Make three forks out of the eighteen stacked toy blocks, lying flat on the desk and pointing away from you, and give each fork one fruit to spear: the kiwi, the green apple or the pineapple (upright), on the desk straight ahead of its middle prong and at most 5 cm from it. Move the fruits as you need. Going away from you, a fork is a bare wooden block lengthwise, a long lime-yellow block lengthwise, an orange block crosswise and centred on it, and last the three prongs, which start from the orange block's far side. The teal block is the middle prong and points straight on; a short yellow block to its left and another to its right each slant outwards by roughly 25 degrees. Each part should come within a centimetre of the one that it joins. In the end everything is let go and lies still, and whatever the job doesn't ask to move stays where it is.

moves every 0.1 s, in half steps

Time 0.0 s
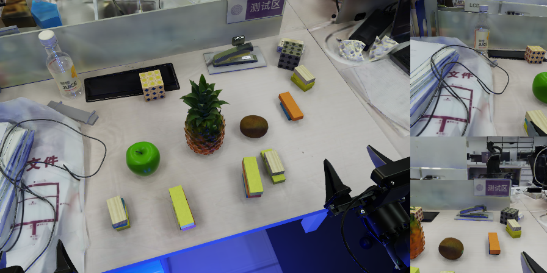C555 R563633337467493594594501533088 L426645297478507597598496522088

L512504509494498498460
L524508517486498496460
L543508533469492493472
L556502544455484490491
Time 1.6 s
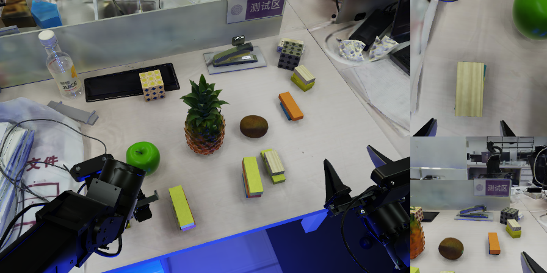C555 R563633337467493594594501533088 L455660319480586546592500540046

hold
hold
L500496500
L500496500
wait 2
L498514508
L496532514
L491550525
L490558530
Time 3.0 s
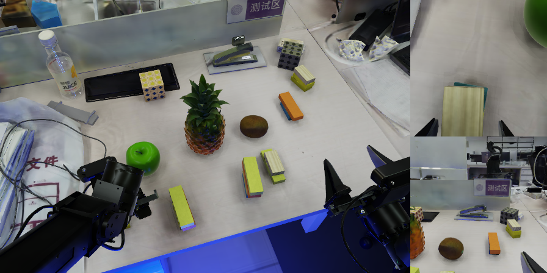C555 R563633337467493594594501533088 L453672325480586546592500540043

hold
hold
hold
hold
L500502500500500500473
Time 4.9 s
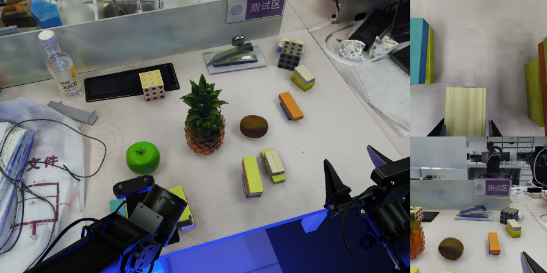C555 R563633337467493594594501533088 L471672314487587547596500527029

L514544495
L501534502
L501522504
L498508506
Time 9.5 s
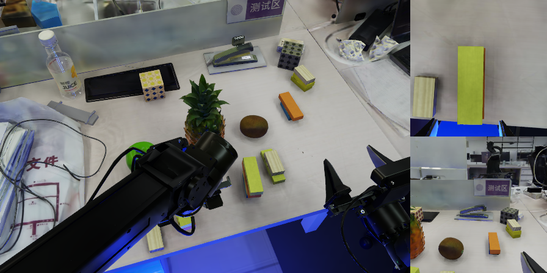C555 R563633337467493594594501533088 L488655321488594534594500533045

hold
L499498498
hold
hold
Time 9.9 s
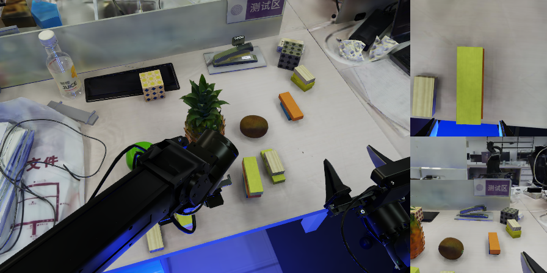C555 R563633337467493594594501533088 L488655322488594533594500534045

hold
hold
L497518503
L495536511
L493556519
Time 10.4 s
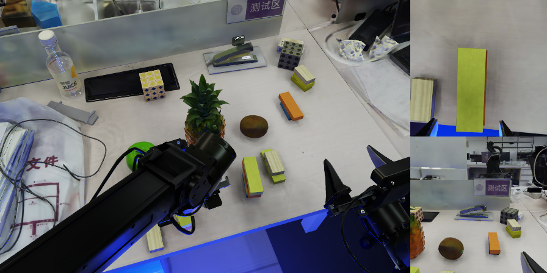C555 R563633337467493594594501533088 L487659322488594532594500535045

L494564523
L496550522
L500534516
L502516509502502499496
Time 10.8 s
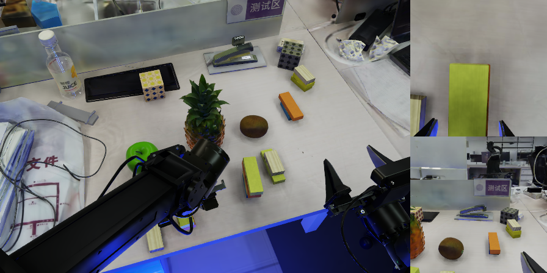C555 R563633337467493594594501533088 L487668325488594532594500535044

L501508504
hold
hold
hold
hold
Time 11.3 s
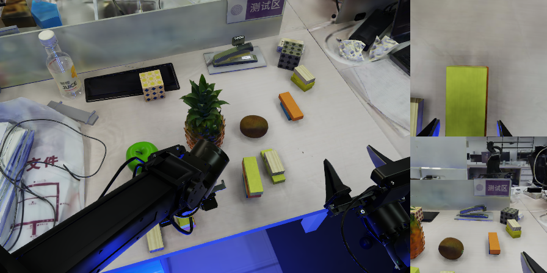C555 R563633337467493594594501533088 L487668326488594533594500535042

L500502500499500502473
L501500498499500502473
L498500499500500500485
L498498499500500500488
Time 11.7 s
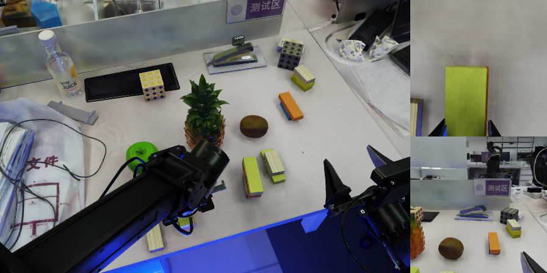C555 R563633337467493594594501533088 L487668326488594532594500534028

L500498500500500500488
L501498498500500500488
L498482499
L498464499
L479458507
L463460513502502501490
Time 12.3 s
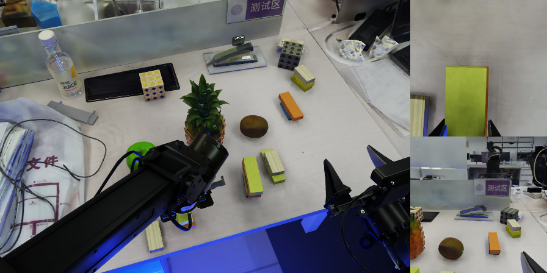C555 R563633337467493594594501533088 L485664326488594532594500534028

L435492524502506501490
L416520533502510501490
L421542532500510500490
L433546531502510501490
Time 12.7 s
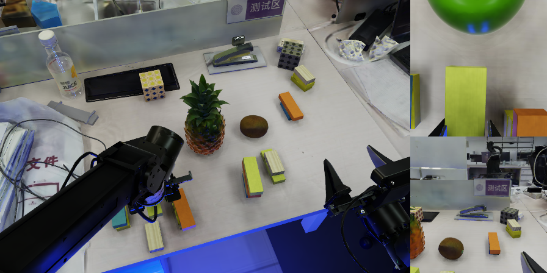C555 R563633337467493594594501533088 L469669331488594531595501532028

L468548520504510499490
L489552511504506499490
L504540501
L505526495
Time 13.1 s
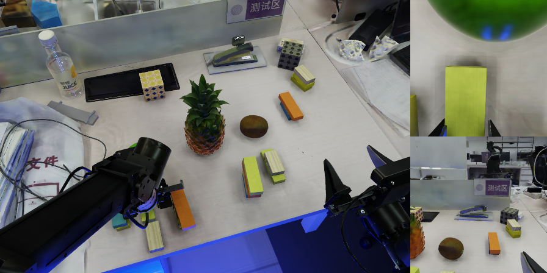C555 R563633337467493594594501533088 L466678332489594532596501529028

L505508497
L506500502
L503496503
L503496503
L503496503
L504496501
L502496501
L501496502
L501496502
L501496502
L501496502
L501496502
L501496502
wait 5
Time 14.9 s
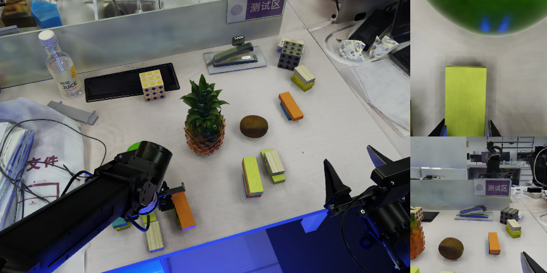C555 R563633337467493594594501533088 L467679332490594533596501528028

L502498501500500500514
L500498500500500500509
L500498500500500500505
hold
